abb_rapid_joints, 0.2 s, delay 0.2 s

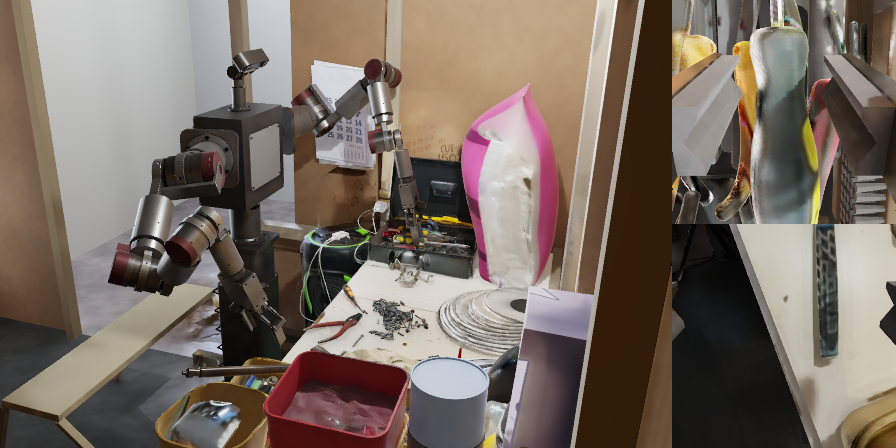R joints 100 -34 -35 -78 63 133 -82, 312 -589 143, 14 39 -91, 94 -34 0, 81. L joints -44 75 73 -111 -115 22 -75, 462 269 87, 24 -3 -97, -1 -100 3, 38. Camera 902 -1736 881, -32 88 -34, 94 35 0
T_ROB_R: MoveAbsJ [99.5,-34.3,-34.6,-78.3,63.1,133.5,-81.6], vmax, fine, tool0;
T_ROB_R: g_MoveTo 81.3;
T_ROB_L: MoveAbsJ [-44.4,74.8,73.2,-111.1,-114.8,21.8,-75.4], vmax, fine, tool0;
T_ROB_L: g_MoveTo 38.0;

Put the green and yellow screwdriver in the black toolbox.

T_ROB_R: g_MoveTo 82.6;
T_ROB_L: MoveAbsJ [-45.8,74.0,72.2,-111.6,-115.5,23.6,-74.7], vmax, fine, tool0;
T_ROB_L: g_MoveTo 42.0;
